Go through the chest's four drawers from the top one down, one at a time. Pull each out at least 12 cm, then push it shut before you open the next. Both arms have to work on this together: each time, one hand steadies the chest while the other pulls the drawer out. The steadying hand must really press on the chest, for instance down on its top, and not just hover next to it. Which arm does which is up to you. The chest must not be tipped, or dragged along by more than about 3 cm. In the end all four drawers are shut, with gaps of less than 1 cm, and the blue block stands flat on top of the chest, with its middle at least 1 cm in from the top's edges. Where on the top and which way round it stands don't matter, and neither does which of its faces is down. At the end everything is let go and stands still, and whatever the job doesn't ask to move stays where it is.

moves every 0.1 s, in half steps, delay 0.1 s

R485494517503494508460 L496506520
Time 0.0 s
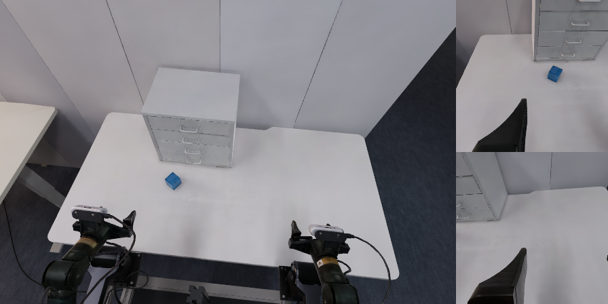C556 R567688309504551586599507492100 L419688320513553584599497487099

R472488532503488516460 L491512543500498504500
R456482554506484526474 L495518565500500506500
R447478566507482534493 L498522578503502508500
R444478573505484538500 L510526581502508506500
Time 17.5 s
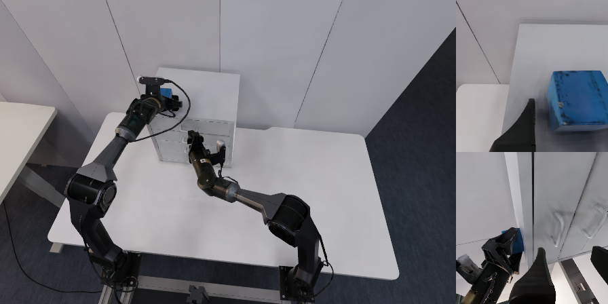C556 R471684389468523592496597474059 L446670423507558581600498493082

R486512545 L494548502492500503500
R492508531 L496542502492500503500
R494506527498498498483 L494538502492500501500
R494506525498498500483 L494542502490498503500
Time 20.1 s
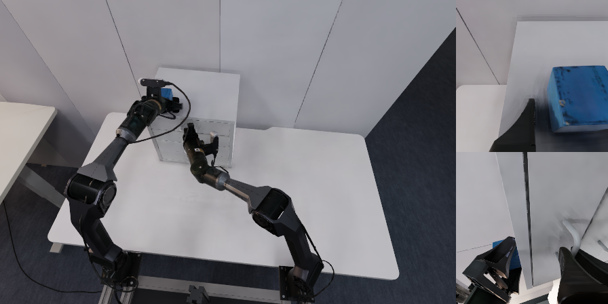C556 R467688401469524592496596474006 L446672423508558581600499491082

R494502448 L492558499484496501500
R494504426 L492562499484496501500
R491504408 L492564499484496503500
R491504406 L492566497484496501500
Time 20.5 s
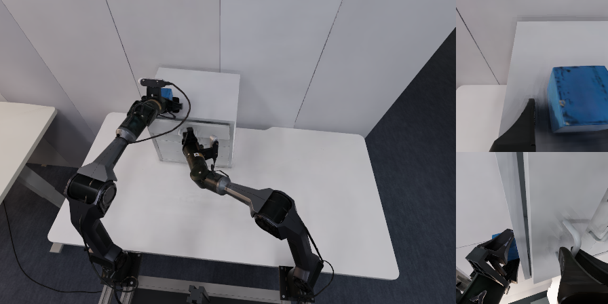C556 R465688392468524592496596473006 L446672423508557581600499491082

R490504404 L492568497482496501500
R490504404 L492570497482496501500
R490504404 L492572495480496504500
R490504402 L494572494480496502500
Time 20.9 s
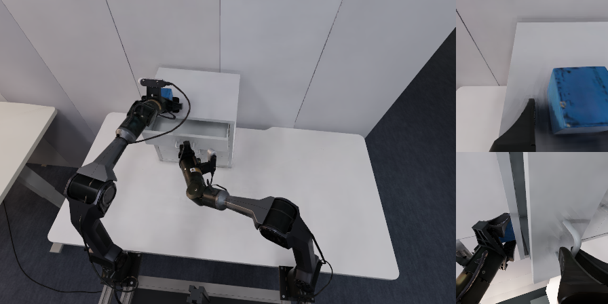C556 R464688378468524592496596473006 L446672423508557582600499491082

R490504402 L492572495480496502500
R494504422 L492572495480496502500
R496504444 L492572495480496502500
R502502496 L492572495480494502500
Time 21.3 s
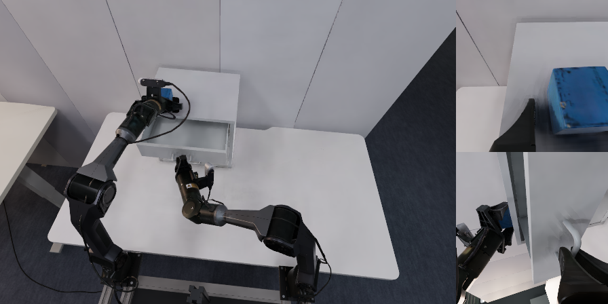C556 R462687367468524592496596474006 L446672423508557582600500490082

R507500538 L492574495480494502500
R511500565 L494574494480494502500
R513498585 L494574494480494502500
R511498591 L492574495480494502500
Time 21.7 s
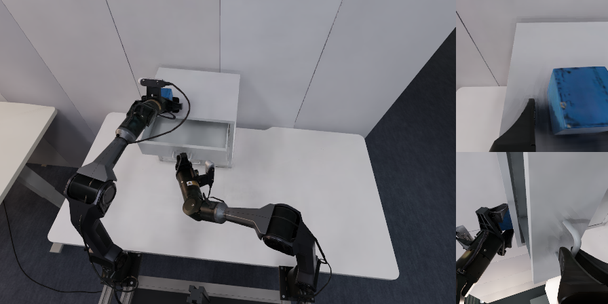C556 R463687374468524592496596473006 L446672423508557582600499490082

R511498589 L494574494480494502500
R511498587 L494574494480494502500
R511498587 L492576495480494502500
R509498588 L492576495478496502500
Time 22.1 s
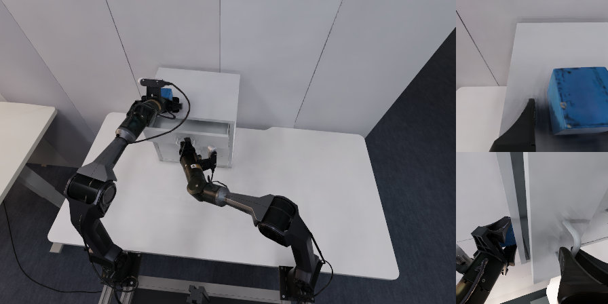C556 R465688389468524592496596473006 L446672423508557582600499491082

R508498582 L493576492478496502500
R508498574 L491576493478494502500
R503498544 L492576495480494502500
R501500518 L494576494480494502500
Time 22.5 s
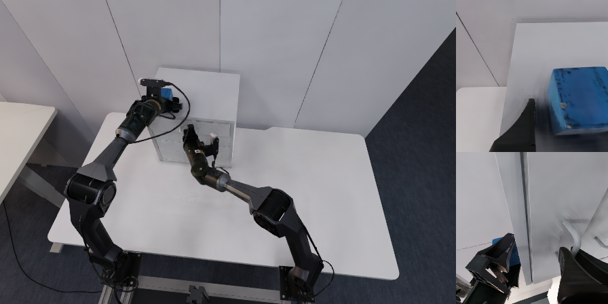C556 R466688401468524592496596473006 L446672424509557582599500490082

R500500506502500500533 L493576492478494502500
R500500506502500500533 L493578492478494502500
R508494477502502500540 L493578492478494502500
R514492449500502500524 L494576494478494502500
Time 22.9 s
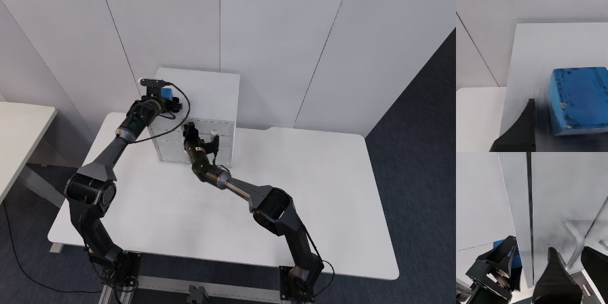C556 R467687401468524592497596473046 L446672424509556582600499490082

R523498430498502500511 L493578492478494502500
R526498422 L493578492478494502500
R522524442496502502500 L494576494478494502500
R515550463494502502500 L494578494478494502500
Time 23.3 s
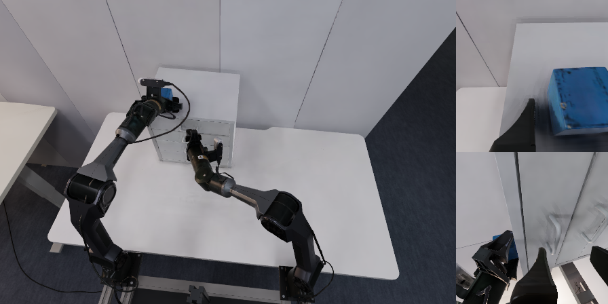C556 R470689390467526591497596471057 L446672424509556582600499490082

R505566490492502503500 L494578494478494502500
R499572508492502503500 L494578494478494502500
R492566527494502500500 L494578494478494502500
R491556535 L494578494478494502500
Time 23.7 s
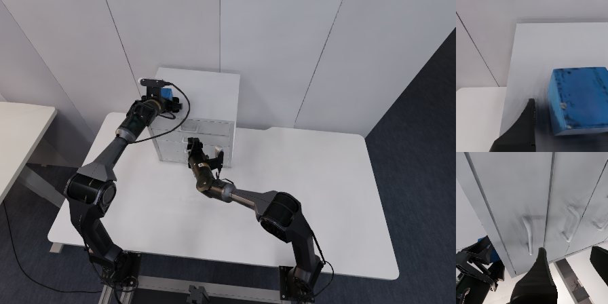C556 R470699390467530589496594466057 L446672424509556582600499490082

R489540537 L494578494478494502500
R492520525 L494578494478494502500
R492512521500500500485 L494580494478494502500
R492508521500500500485 L494578494478494502500
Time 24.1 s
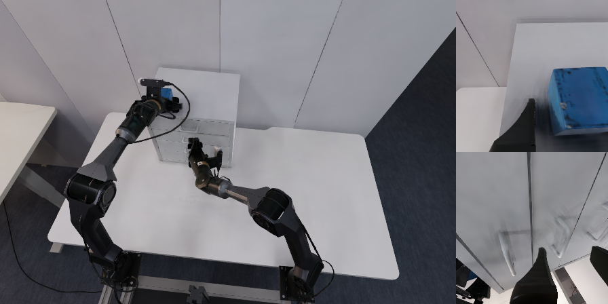C556 R469704396468531589495594466050 L446672424509556582600499490082

R490508521500500500492 L494580494478494502500
R491510517 L494578494478494502500
R495512514 L494578494478494502500
R497512514 L494580494478494502500
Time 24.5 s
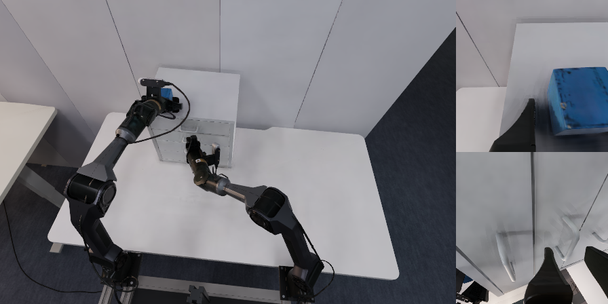C556 R467705399467531589496594466042 L446672424509556582600499490082

R497512516 L494580494478494502500
R497510514 L494580494478494502500
R499508508498502500460 L494580494478494502500
R500508504498502500460 L494580494478494502500
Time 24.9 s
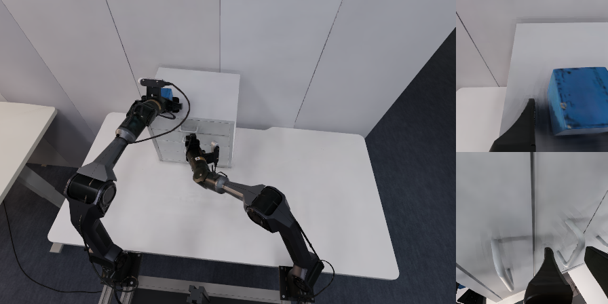C556 R466706401467531589496594466026 L446672424509556582600499490082

R502506500498502500474 L494580494478494502500
R502502500500502502494 L493580492478494502500
R502500500500502500495 L493580492478494502500
R502500500500502502495 L494580494478494502500
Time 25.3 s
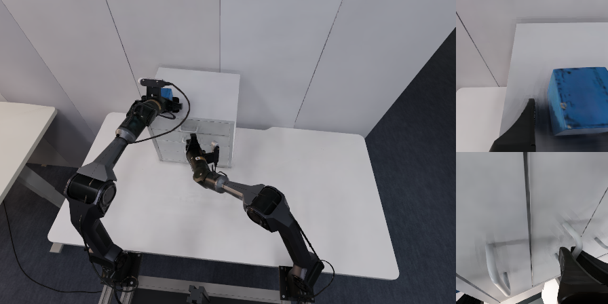C556 R466707401467532589496594465006 L446672424509556582600499490082

R502498500502502500495 L493580492478494502500
L493580492478494502500
L493580492478494502500
L493580492478494502500
L493582492478494502500
L493582492478494502500
L493582492476494502500
L493582492476494502500
L493580492478494502500
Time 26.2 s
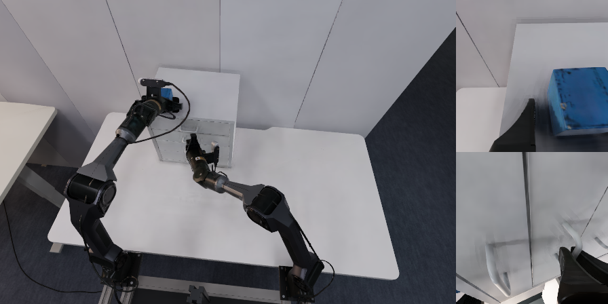C556 R466707401467532589495594465006 L446672424509556582599499490082

L493580492478494502500
R498502474 L493580492478494502500
R494502448 L493580492478494502500
R492504424 L493580492478494502500
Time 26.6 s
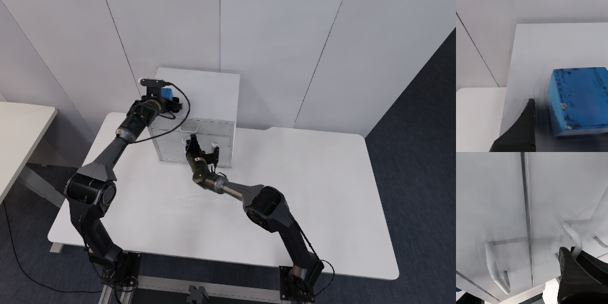C556 R466707399468531590495594466006 L446672424509556582599499490082

R491504412 L493580492478494502500
R489504409 L493580492476494502500
R491504408498498500495 L493580492476494502500
R491504408 L493580492478494502500
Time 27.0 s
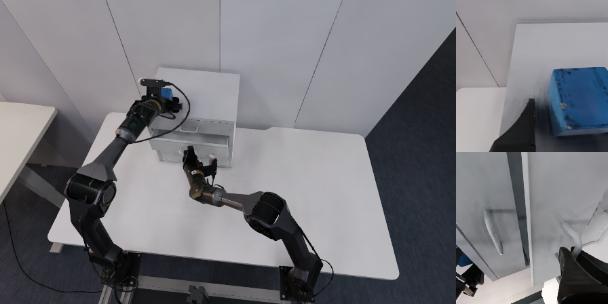C556 R464707385468530590495594467006 L446672424509556582599499490082

R491506408 L493580492478494502500
R491506406 L493580492478494502500
R491506406 L493580492478494502500
R492504426 L493580492478494502500
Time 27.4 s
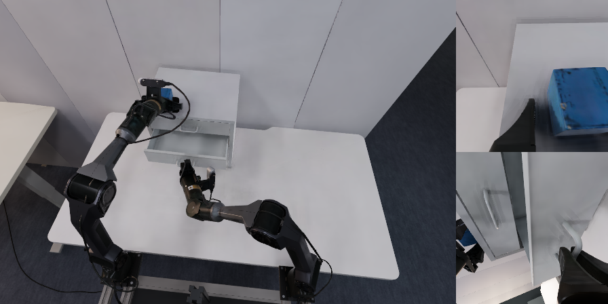C556 R463707370468530590495594467006 L446672424509556582599499490082

R496504448 L493580492478494502500
R502504502 L493580492478494502500
R507502544 L493580492476494502500
R510500571 L493582492476494502500
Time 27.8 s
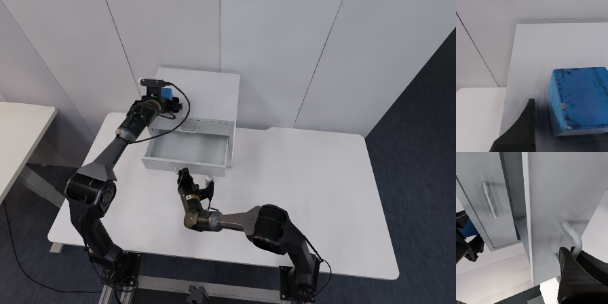C556 R462707367468530590495594467006 L446672424509556582600499490082

R511500589 L493580492478494502500
R512500595 L493580492478494502500
R511500593 L493580492478494502500
R509498594 L493580492478494502500
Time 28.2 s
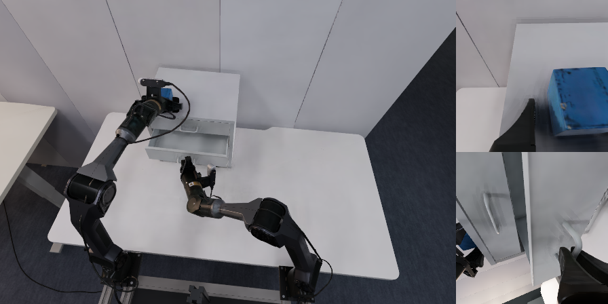C556 R464707381468530590495594467006 L446672424509556582600499490082

R509498594 L493580492478494502500
R509498594 L493580492478494502500
R509498586 L493580492478494502500
R508498578 L493580492476494502500
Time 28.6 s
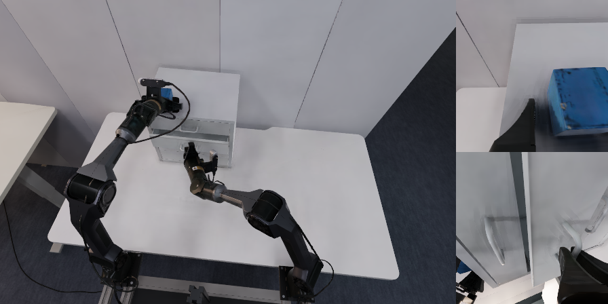C556 R466707396469530590495594467006 L446672424509556582600499490082

R504498548 L493580492476494502500
R500500522 L493580492478494502500
R499500508498498500533 L493580492478494502500
R498500504498498500533 L493580492478494502500
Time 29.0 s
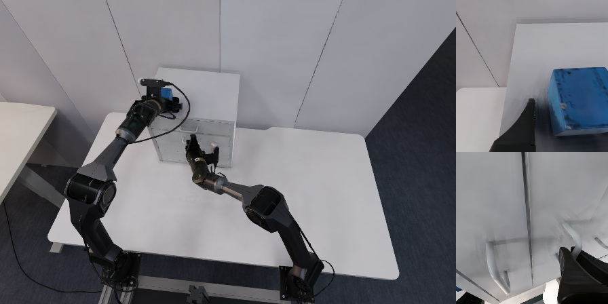C556 R466706401469530590495594467015 L446672424509556582600499490082

R498502504498498500523 L493580492478494502500
R498506502 L493580492478494502500
R496506500 L493580492478494502500
R496506498 L493580492478494502500
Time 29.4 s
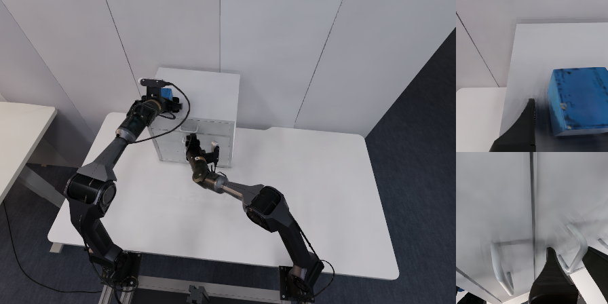C556 R467706402468530590495594467037 L446672424509556582600499490082

R498506498 L493580492476494502500
R506496473498498500520 L493580492476494502500
R514488449498500500520 L493580492478494502500
R525488432498500502510 L493580492478494502500
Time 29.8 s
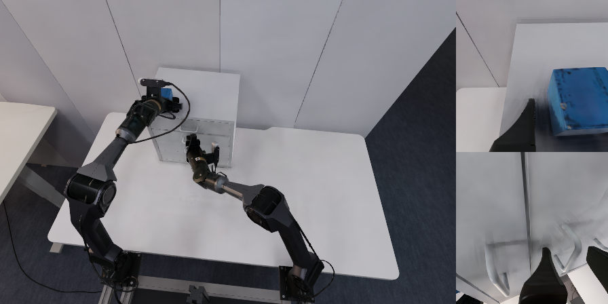C556 R468708399468533589496593464056 L446672424509556582600499490082

R524486422500500502500 L493580492478494502500
R517514440498500502500 L493580492478494502500
R511542461496500502500 L493580492478494502500
R501560490494500502500 L493580492478494502500
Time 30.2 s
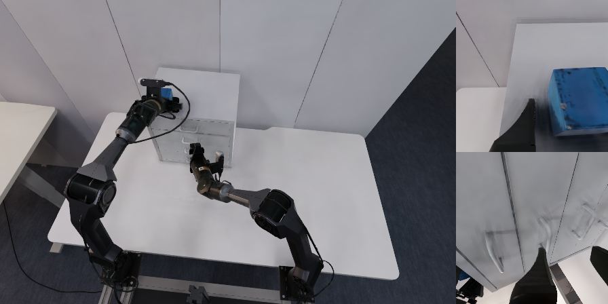C556 R471710389468536588495592461057 L446672424509556582600499490082

R495568508494500502500 L493580492478494502500
R497550510 L493582492476494502500
R492538523 L493580492476494502500
R489526533 L493580492478494502500
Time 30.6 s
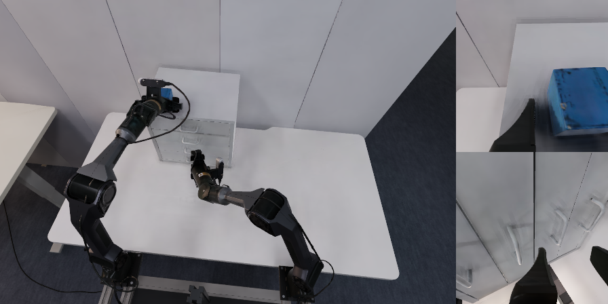C556 R471720390468539586495590457057 L446672424509556582600499490082

R485524535502500502500 L493580492478494502500
R488518523 L493580492478494502500
R490512521500498500484 L493580492478494502500
R490506521500498500484 L493580492478494502500
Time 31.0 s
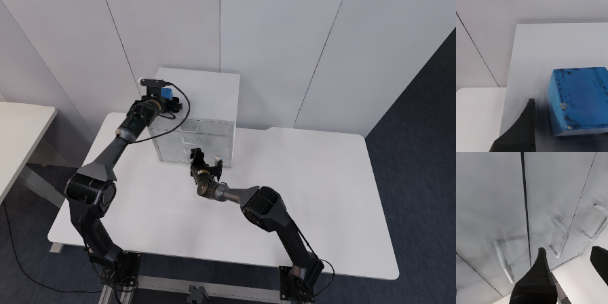C556 R470724396469539587494590457050 L446672424509556582600499490082

R488504521502498500492 L493580492478494502500
R489504517 L493580492476494502500
R493506517 L493580492476494502500
R493506515 L493580492478494502500
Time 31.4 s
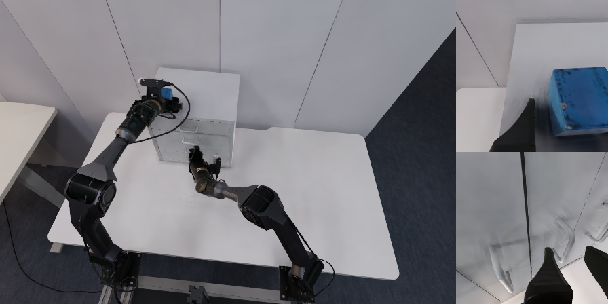C556 R468725399468538587494590458042 L446672424509556582600499490082

R493506515 L493580492478494502500
R495504514 L493580492478494502500
R497502508500500500460 L493580492478494502500
R498500504500500500460 L493580492478494502500
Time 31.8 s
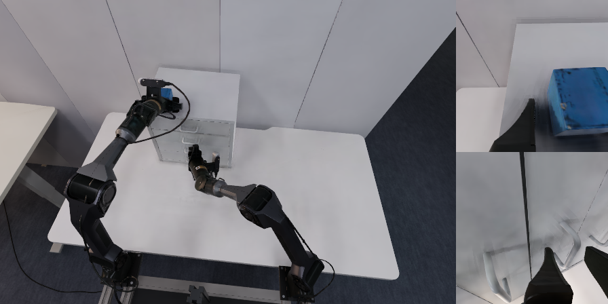C556 R467726401468538587494590458027 L446672424509556582600499490082

R500500500500500500473 L493580492478494502500
R500500500500500500493 L493580492478494502500
R500500500500500500495 L493580492476494502500
R500500500500500500495 L493580492476494502500
R500500500500500500495 L493580492478494502500
L493580492478494502500
L493580492478494502500
L493580492478494502500
L493580492478494502500
L493580492478494502500
L493580492478494502500
L493580492476494502500
L493580492476494502500
R496500474 L493580492478494502500
R494500448 L493580492478494502500
R492502422 L493580492478494502500
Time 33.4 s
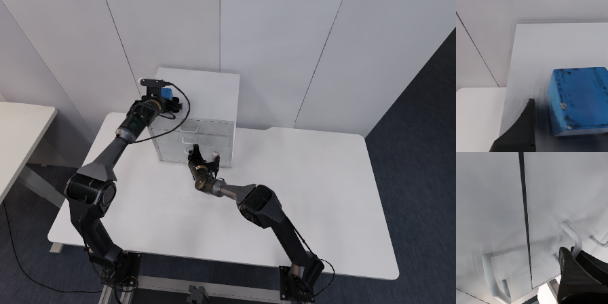C556 R467726399468539586494590457006 L446672424509556582600499490082

R491504406 L493580492478494502500
R488504403 L493580492478494502500
R490502402 L493580492478494502500
R490504402 L493580492478494502500
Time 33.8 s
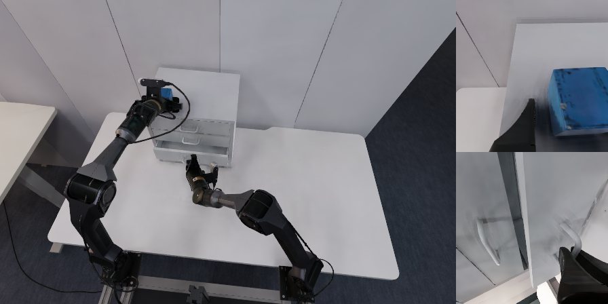C556 R465726385468538587493590457006 L446672424509556582600499490082

R490504400 L493580492476494502500
R490504400 L493580492476494502500
R490504400500498498495 L493580492478494502500
R494502422 L493580492478494502500
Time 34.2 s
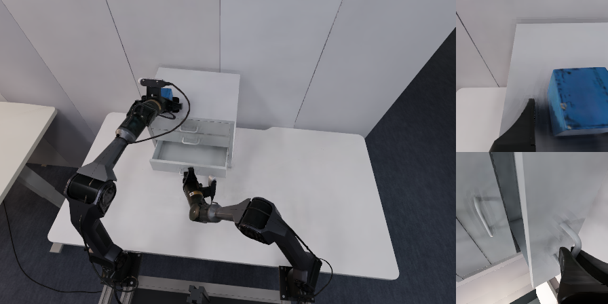C556 R463726371468538587493590458006 L446672424509556582600499490082

R495502442 L493580492478494502500
R502500496 L493580492478494502500
R507500538 L493580492478494502500
R509500565 L493580492478494502500
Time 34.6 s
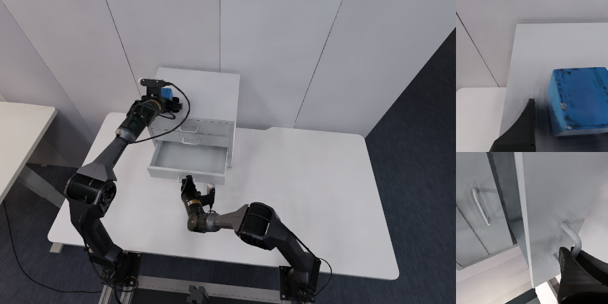C556 R463726367468538587493590458006 L446672424509556582600499490082

R511498583 L493580492476494502500
R511498589 L493580492476494502500
R511496589 L493580492478494502500
R511496589 L493580492478494502500
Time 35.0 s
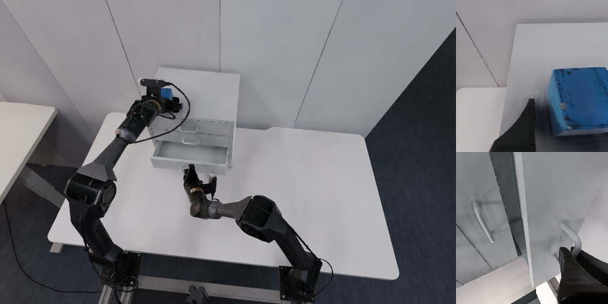C556 R464726381468539586493590457006 L446672424509556582600499490082

R509496590 L493580492478494502500
R509496588504498496495 L493580492478494502500
R508496582 L493580492478494502500
R508496574 L493580492478494502500
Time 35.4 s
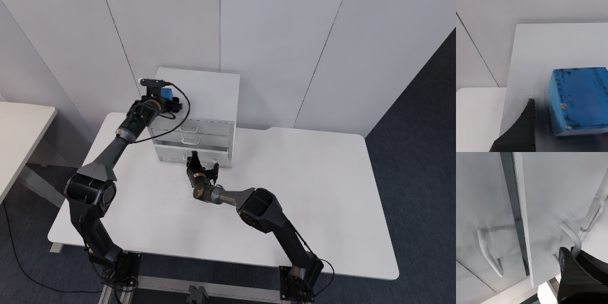C556 R466726396468539586493590457006 L446672424509556582600499490082

R503496544 L493580492476494502500
R500498520 L493580492476494502500
R500498506502498496533 L493580492478494502500
R498498502502498496533 L493580492478494502500
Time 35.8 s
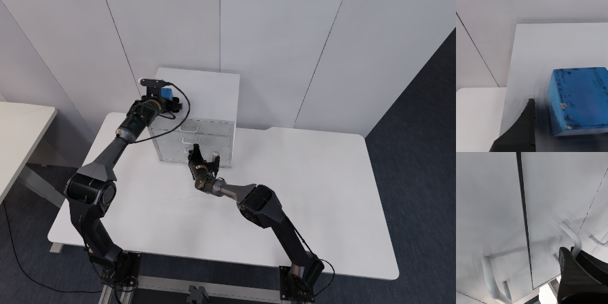C556 R467726401468539586493590457015 L446672424509556582600499490082

R498498502502498498522 L493580492478494502500
L493580492478494502500
L493580492478494502500
L493580492478494502500
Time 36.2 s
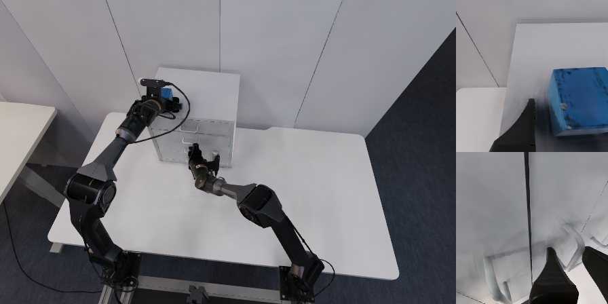C556 R467726402468539586495590457037 L446672424509556582600499490082

L493580492476494502500
R508490475500500500521 L493580492476494502500
R516482451500500500521 L493580492478494502500
R525480432500500500510 L493580492478494502500
R524480424 L493580492478494502500
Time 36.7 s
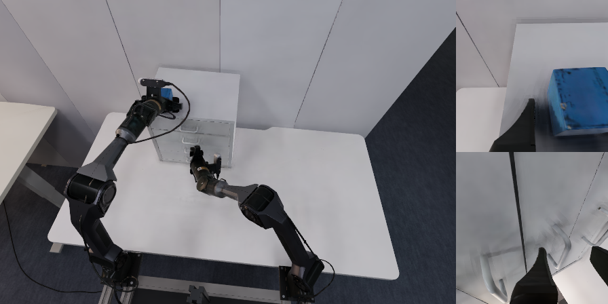C556 R470726396468541585495589455057 L446672424509556582600499490082

R516512443498500502500 L493580492478494502500
R507542463494500502500 L493580492478494502500
R499560492494500502500 L493580492478494502500
R495572508494500500500 L493580492478494502500
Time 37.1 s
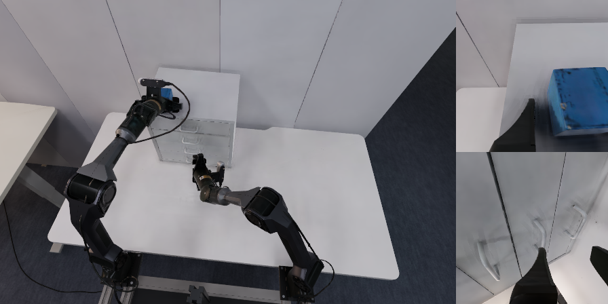C556 R471731389467543584493588452057 L446672424509556582600499490082

R497552512 L493580492476494502500
R494536525 L493580492476494502500
R491526533500502502500 L493580492478494502500
R487528533 L493580492478494502500
